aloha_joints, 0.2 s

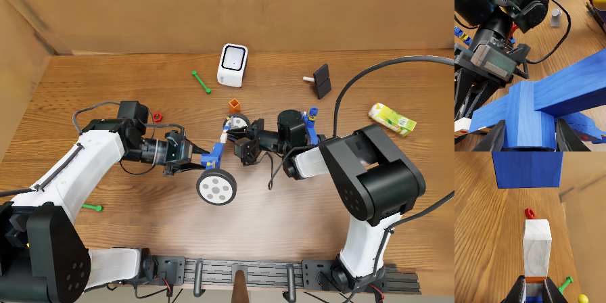R joints 22 118 44 53 -48 -70, 363 36 102, 29 93 -23, 60 0 80, 13. L joints 0 88 55 -55 65 96, 252 96 185, 1 -91 -42, -99 6 -14, 33. Camera 42 6 748, 38 5 -92, 2 -100 -5
[0.000, 1.541, 0.959, -0.956, 1.131, 1.680, 0.33, 0.389, 2.066, 0.765, 0.930, -0.839, -1.220, 0.13]

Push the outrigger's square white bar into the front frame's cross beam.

[0.000, 1.541, 0.959, -0.956, 1.131, 1.680, 0.12, 0.394, 2.034, 0.751, 0.918, -0.841, -1.265, 0.00]
